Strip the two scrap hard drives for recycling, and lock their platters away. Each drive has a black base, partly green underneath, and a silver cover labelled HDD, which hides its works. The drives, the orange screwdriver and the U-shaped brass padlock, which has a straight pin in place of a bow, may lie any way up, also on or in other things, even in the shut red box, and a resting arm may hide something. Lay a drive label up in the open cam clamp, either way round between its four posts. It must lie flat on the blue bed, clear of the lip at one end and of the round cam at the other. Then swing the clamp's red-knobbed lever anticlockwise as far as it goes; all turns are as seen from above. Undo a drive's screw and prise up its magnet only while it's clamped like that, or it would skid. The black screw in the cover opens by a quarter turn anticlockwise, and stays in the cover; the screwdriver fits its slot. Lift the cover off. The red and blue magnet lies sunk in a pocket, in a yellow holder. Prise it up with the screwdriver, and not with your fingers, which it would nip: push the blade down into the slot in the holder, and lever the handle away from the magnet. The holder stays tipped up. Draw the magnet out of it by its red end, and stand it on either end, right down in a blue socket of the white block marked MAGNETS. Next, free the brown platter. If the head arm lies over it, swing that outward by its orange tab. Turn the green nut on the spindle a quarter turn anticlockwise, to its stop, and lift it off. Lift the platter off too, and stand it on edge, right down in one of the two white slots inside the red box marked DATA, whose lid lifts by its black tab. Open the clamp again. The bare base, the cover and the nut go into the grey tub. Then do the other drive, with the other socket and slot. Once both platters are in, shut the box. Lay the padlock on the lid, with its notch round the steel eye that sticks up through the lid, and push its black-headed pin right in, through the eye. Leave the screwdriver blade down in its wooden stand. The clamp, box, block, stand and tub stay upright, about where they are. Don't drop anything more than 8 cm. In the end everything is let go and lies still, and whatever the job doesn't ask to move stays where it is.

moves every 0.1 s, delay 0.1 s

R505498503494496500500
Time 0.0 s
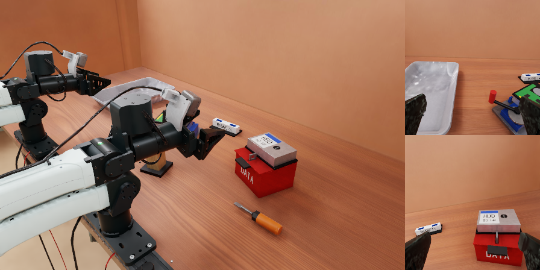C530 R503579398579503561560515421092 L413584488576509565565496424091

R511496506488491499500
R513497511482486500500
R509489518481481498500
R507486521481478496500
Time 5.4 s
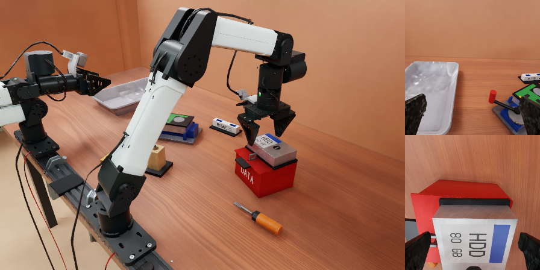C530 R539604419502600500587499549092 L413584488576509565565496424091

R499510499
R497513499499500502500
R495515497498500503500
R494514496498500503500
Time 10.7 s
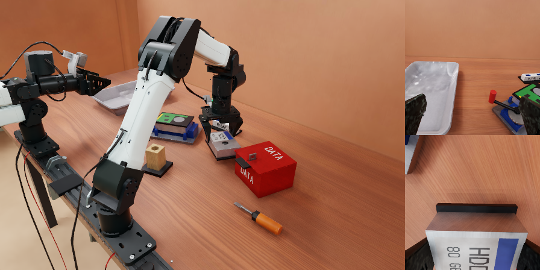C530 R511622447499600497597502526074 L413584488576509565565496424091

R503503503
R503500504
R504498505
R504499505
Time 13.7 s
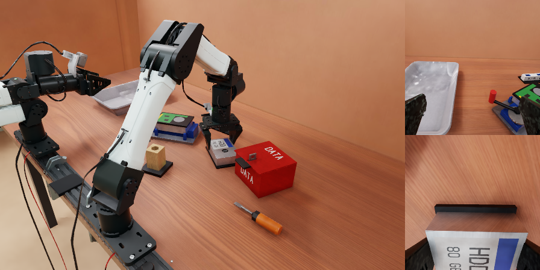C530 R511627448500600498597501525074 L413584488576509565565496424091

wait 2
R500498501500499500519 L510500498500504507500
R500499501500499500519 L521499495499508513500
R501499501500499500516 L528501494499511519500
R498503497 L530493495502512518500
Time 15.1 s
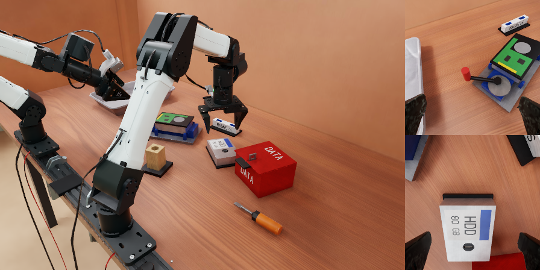C530 R513610450504600504597496524091 L433594483573558537536515408091

R497466476509514495500 L534494497501512516500
R498474473512519493500 L535496496501513517500
R500485472513522493460 L535495497502513517500
R499492470512523494460 L536495498502514516500
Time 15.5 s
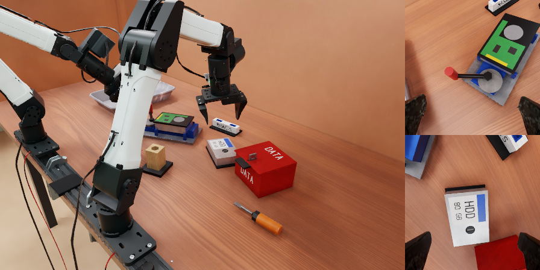C530 R512602445513598518599485508061 L443598481560576525519517403091

R499496470512523495460 L536496498501514516500
R499497470512524495460 L536497497501514517500
R500497470512524494460 L538498496501514517500
R499499470512524494479 L538498497501514516500
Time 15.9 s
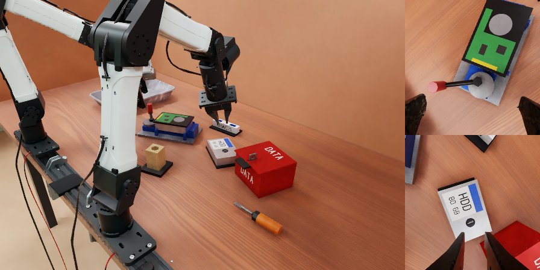C530 R512600439524593528597479488002 L451600479545588515503516401091

R500500470513524494500 L537500497500514516500
R500501469513524494500 L537500497500515516500
R500502470513524495500 L538501497500515516500
R499503471513524495500 L538502496499515516500
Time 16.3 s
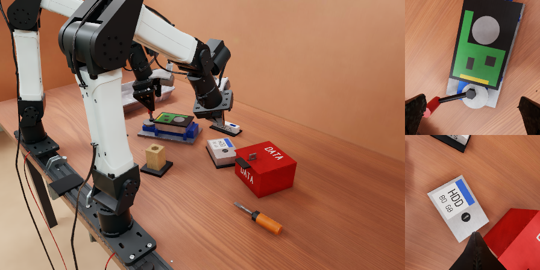C530 R512599433538585536590474464000 L460602477524597507486510401091

R499504470513524495500 L532512497499513514500
R499505469513524494500 L527522497500512513500
R500505470513524494500 L516517498500508508500
R500505470514524494500 L511508499501505503500
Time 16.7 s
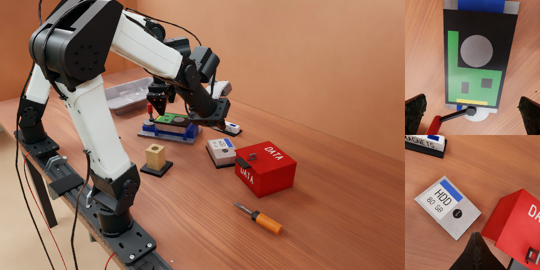C530 R513599426553575539578475442000 L468609476507600502474504404091

R500505469514524494500 L508497501501503499500
R499506469514524494500 L508494502502502498500
R498506470514524494500 L506496501
R498507470514524494500 L506497500
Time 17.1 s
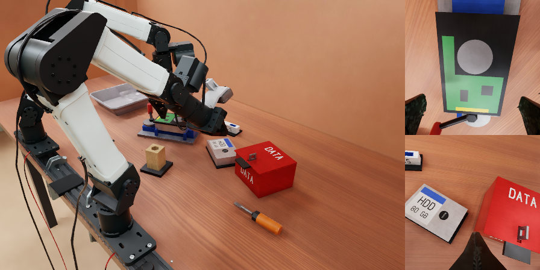C530 R514599419567564537561481423000 L468609476507600503473504404091

R499508470514524494500 L505498500
R500508469514524494500 L503500499
R499515467512524494500
R498520466511524495500
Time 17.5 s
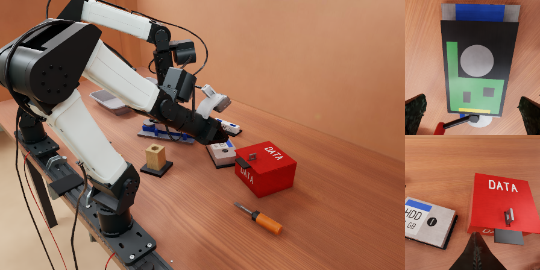C530 R514601412580551530540491409000 L469608476508600503472505404091

R498527466511524495500
R498530467510523495500
R497527471506518497500
R497524477502512498500
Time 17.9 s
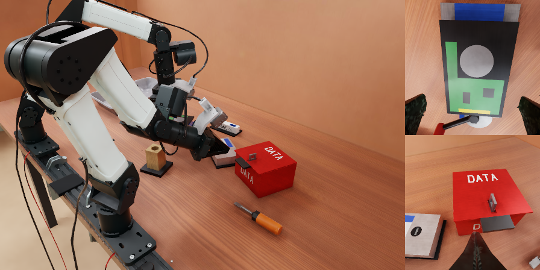C530 R514607407587545521524499403000 L470608476508600503471506404091

R497521484501508499500
R495523486498505500500
R494522487498503501500
R495518488498503501500
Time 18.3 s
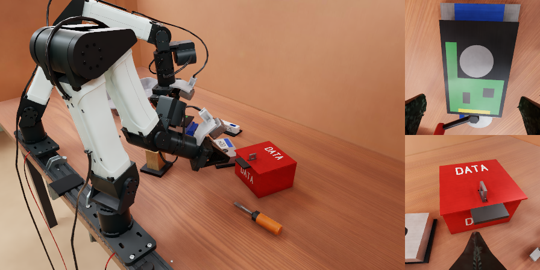C530 R515611406589542518519502402000 L470608476508600503471505404091

R495517488497502501500
R495516489
R495516488498502500500
R495515488497502501500
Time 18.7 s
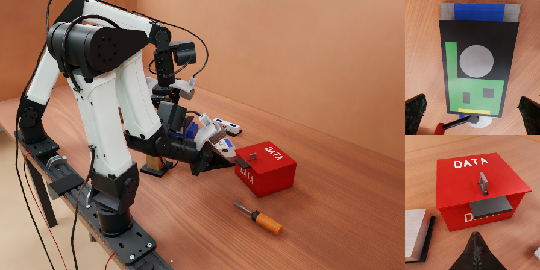C530 R515614406589542518519502402000 L470608476508600503471505404091

R494512488497502501500
R495508489497502501500
R495507489
R495506489
